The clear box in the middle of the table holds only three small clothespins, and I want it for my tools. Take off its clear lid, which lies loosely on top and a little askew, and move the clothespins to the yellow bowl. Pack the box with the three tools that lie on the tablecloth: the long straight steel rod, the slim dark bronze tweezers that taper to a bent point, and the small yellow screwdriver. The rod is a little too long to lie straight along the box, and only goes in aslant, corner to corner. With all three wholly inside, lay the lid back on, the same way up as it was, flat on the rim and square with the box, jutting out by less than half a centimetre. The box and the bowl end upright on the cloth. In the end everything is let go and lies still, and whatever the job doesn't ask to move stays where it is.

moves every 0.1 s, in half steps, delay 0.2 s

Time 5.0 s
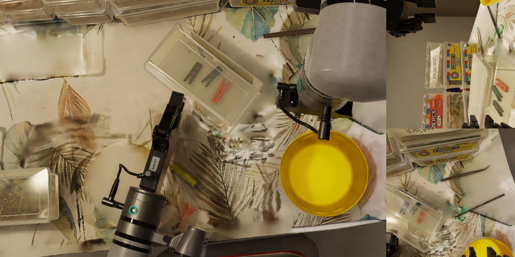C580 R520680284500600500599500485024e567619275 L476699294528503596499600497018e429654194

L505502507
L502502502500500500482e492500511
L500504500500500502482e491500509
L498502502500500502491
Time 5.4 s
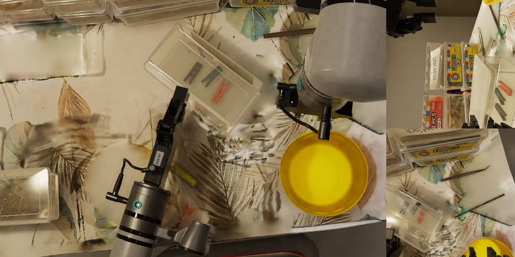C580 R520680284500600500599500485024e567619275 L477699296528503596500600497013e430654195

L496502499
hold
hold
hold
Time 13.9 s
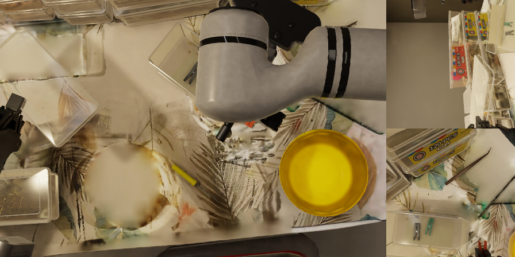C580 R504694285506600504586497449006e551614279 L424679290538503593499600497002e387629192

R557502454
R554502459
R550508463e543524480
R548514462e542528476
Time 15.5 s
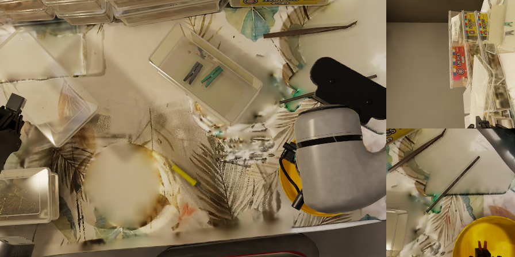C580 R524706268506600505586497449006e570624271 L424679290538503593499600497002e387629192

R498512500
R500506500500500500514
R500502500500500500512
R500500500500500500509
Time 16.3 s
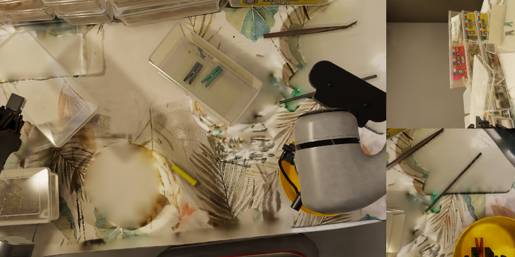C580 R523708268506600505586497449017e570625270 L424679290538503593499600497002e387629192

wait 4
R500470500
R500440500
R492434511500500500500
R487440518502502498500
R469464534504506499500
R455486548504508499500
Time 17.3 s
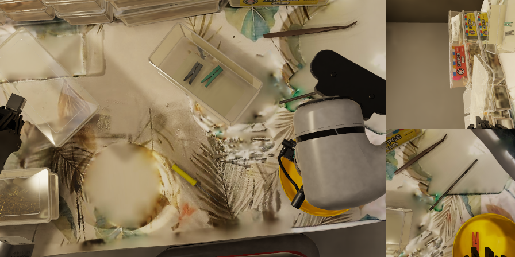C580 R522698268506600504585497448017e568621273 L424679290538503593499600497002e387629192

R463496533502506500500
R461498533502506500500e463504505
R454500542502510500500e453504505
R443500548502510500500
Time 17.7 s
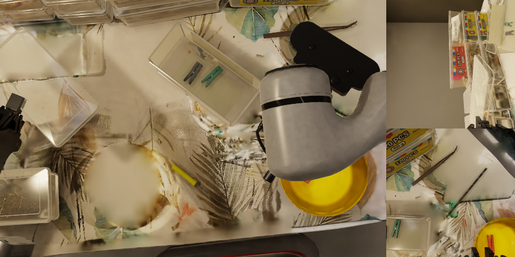C580 R516695276508600506582497443017e561619276 L424679290538503593499600497002e387629192

R463500529
R463500531502506500500
R456500542504510501500
R442498550504510501500
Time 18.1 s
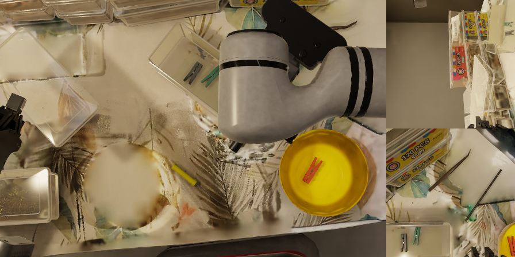C580 R508695284508599506579497439017e553618277 L424679290538503593499600497002e387629192

R463500529
R462500529502504500500
R458500536502508500500
R454498538504508501500
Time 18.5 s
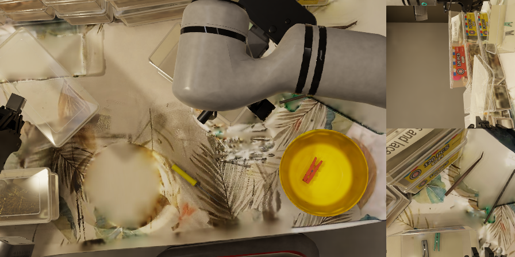C580 R500695292509599507575498434017e544616278 L424679290538503593499600497002e387629192

R463498529504506501500
R475498517
R480500515
R480500515500502500500
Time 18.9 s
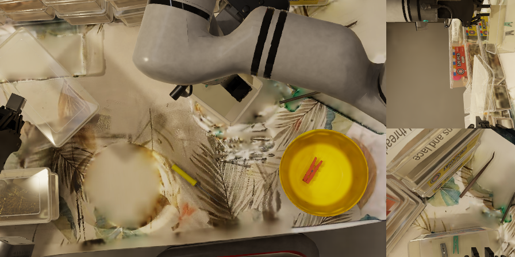C580 R493695299510599509571499430017e535613277 L424679290538503593499600497002e387629192

R480498515
R482500510502502500500
R484500510
R484500510500502500500
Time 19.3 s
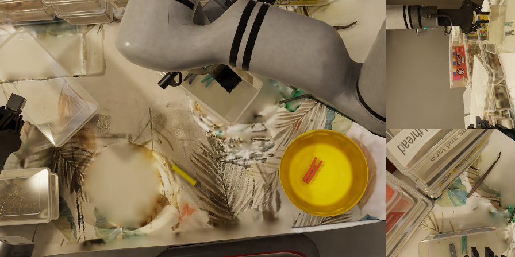C580 R490695302510599509570499429017e531612277 L424679290538503593499600497002e387629192

R486498510
R485498508500502500500
R489500505
R494500501
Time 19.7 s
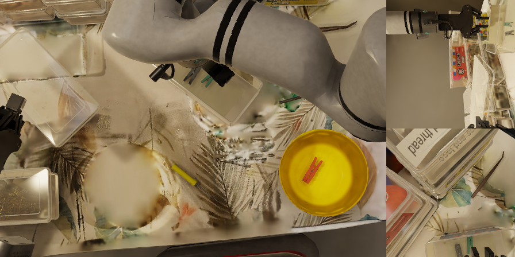C580 R488695304510599509569499428017e527611276 L424679290538503593499600497002e387629192

hold
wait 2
R496524499
R496548499
R501538496
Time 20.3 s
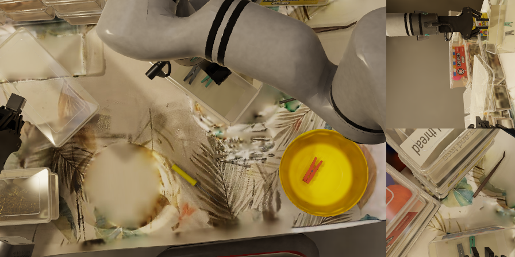C580 R487696305510599509569500428017e526610275 L424679290538503593499600497002e387629192

R501532496
R500534500
R503536496
R502530498
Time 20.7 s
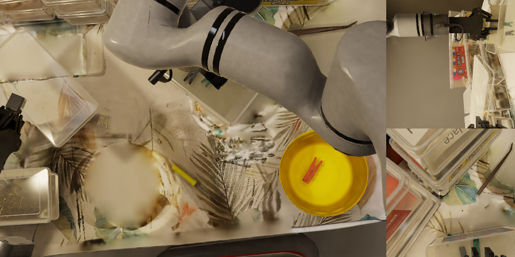C580 R486702305510599509569500428017e524613273 L424679290538503593499600497002e387629192

R502518498
R500514498
R500514500
R500516500e496498499
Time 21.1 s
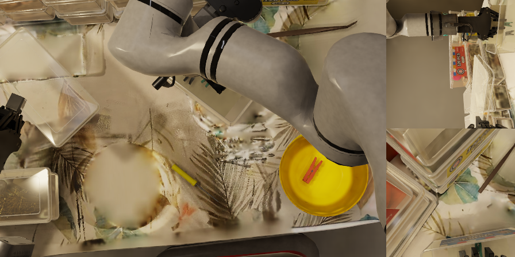C580 R486708304510599509569500428017e523616271 L424679290538503593499600497002e387629192

R500514500e498496500
R498508500
R500506500
R500506500
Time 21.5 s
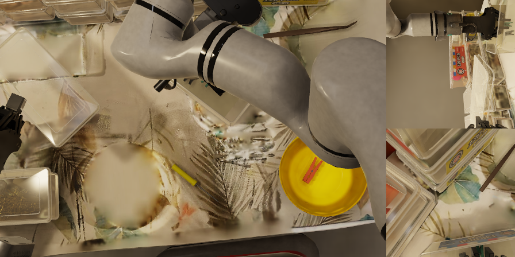C580 R487711304510599509569500428017e521616271 L424679290538503593499600497002e387629192

R500506500502500500494
R500506500502500500494
R500504500500500500485
R500502500500500500488
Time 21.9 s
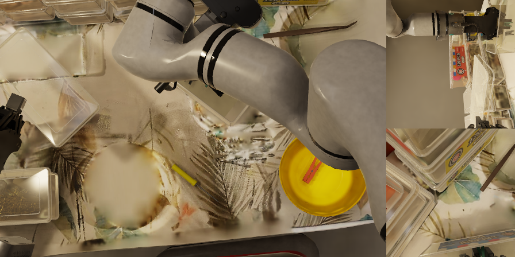C580 R486712304510599510569500427014e521616271 L424679290538503593499600497002e387629192

R498500500500500500495
R498500500500500500495
R498500500500500500495
hold
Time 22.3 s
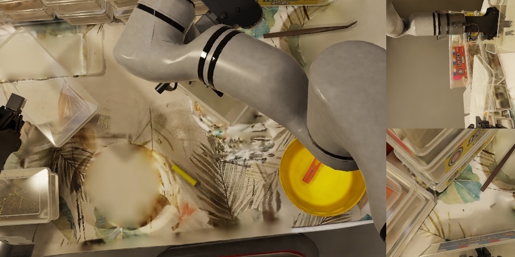C580 R487713304510599510569500427006e521616270 L424679290538503593499600497002e387629192

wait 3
R500464500
R500426500
R507412505
R510414503
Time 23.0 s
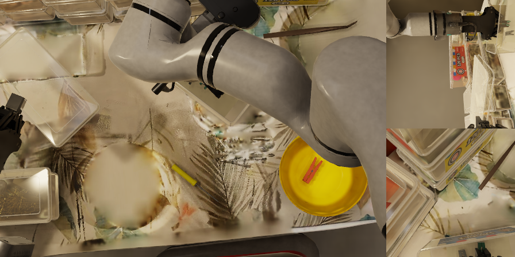C580 R486708303510599509569500428006e523615272 L424679290538503593499600497002e387629192

R529442484
R545468466
R542492476
R540498475
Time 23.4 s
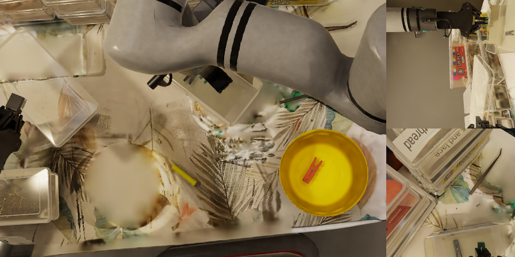C580 R489694300509599510569501428006e530609277 L424679290538503593499600497002e387629192

R548500460
R561502452
R544502472
R545502470
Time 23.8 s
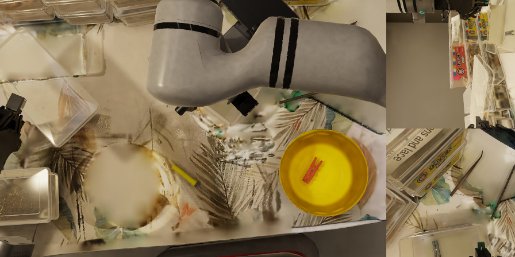C580 R497694293510599510569500428006e541612279 L424679290538503593499600497002e387629192

R550502459
R561502452
R543502470
R543502468
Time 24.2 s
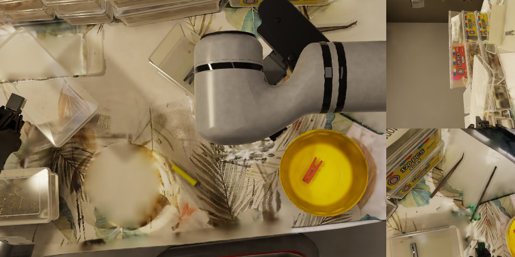C580 R506694284510599510569500428006e550614279 L424679290538503593499600497002e387629192

R550502459
R559502452
R543500470
R541504467
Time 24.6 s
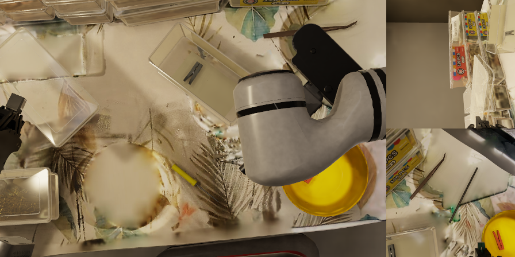C580 R515694276510599510569500428006e558617278 L424679290538503593499600497002e387629192

R548508458
R539506469e531520482
R525522483e523526481
R516536486
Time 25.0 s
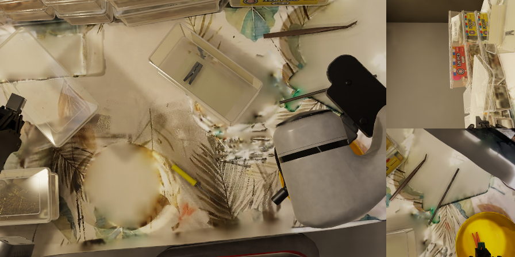C580 R523695269510599510569500428006e565619275 L424679290538503593499600497002e387629192

R515538482
R507520491
R503518496
R500520498
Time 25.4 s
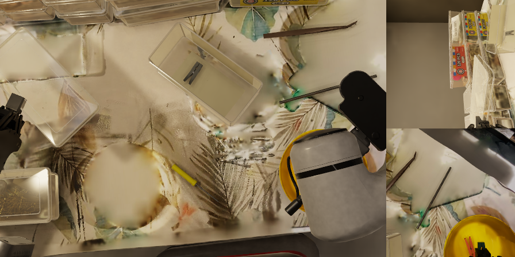C580 R526701266510599510569500427006e568623272 L424679290538503593499600497002e387629192

R500522498
R500518498
R502516498
R502516498
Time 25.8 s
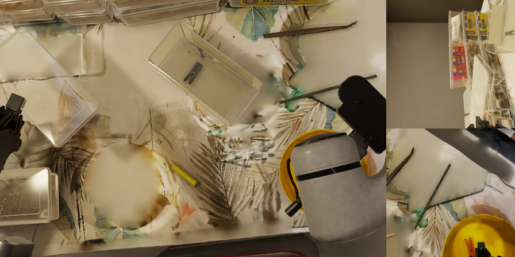C580 R526705266510599510569500428006e569625271 L424679290538503593499600497002e387629192

R500516498
R500514498
R502508498500500500514
R502504498500500500512
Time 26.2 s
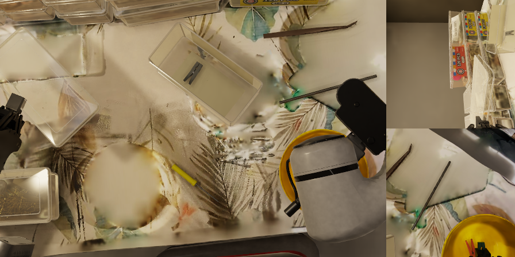C580 R526707266510599510569500427006e569626270 L424679290538503593499600497002e387629192

R502502498500500500509
hold
hold
hold
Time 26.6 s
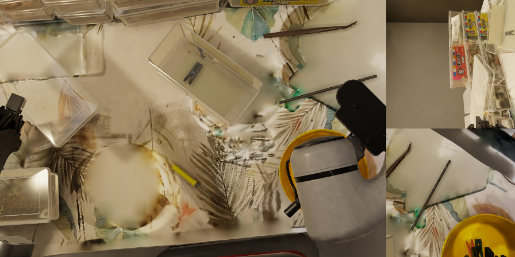C580 R526708266510599510569500427017e569626270 L424679290538503593499600497002e387629192

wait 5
R500470500
R500440500
R492434511
R488442516
R467464532500494500500
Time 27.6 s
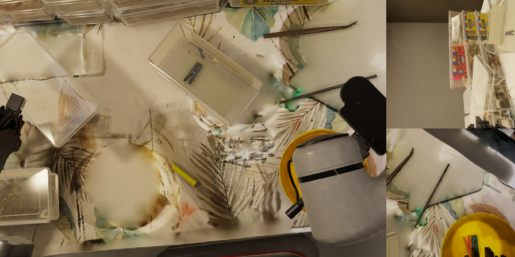C580 R526701266510599510569500427017e568624272 L424679290538503593499600497002e387629192

R451484544500492498500
R463496529
R460498527500494500500
R450500537500492500500
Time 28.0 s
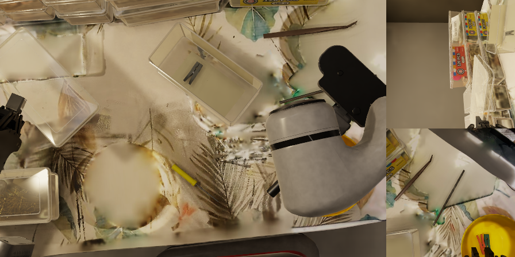C580 R520695272510599510571500429017e562619276 L424679290538503593499600497002e387629192

R439500546502494502500e450498507
R441500544500494500500e449498505
R441500544500494500500
R439500544500494500500
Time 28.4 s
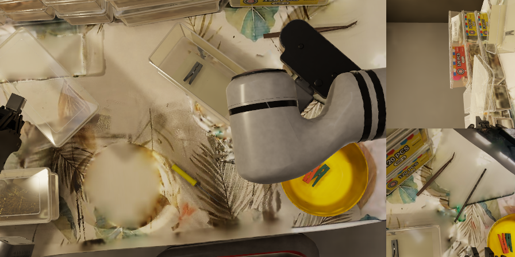C580 R511695280510599511574500433017e554618277 L424679290538503593499600497002e387629192

R439500542500494500500
R439500542500492500500
R439500542500492500500
R439498542500494502500
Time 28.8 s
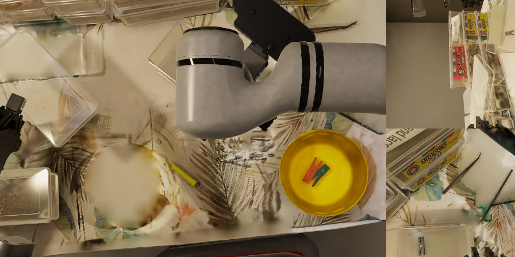C580 R499695290510599512577499437017e543615278 L424679290538503593499600497002e387629192

R444498536500494502500
R453500532
R460500525500496500500
R474500510
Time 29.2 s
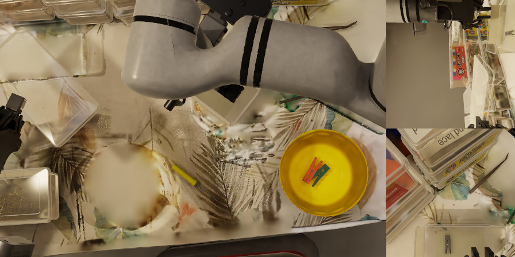C580 R489695299509599512580500440017e533612277 L424679290538503593499600497002e387629192

R479500507
R480500509500498500500
R480500511
R483500508
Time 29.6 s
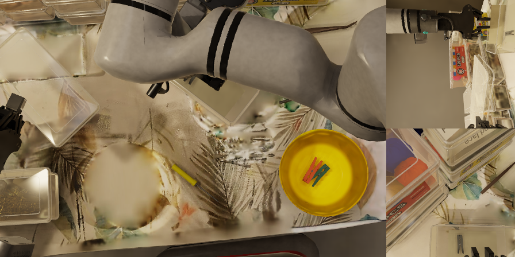C580 R484695302509599513581500442017e526610275 L424679290538503593499600497002e387629192

R485500506500498500500
R485500506
R485502506
R485500506
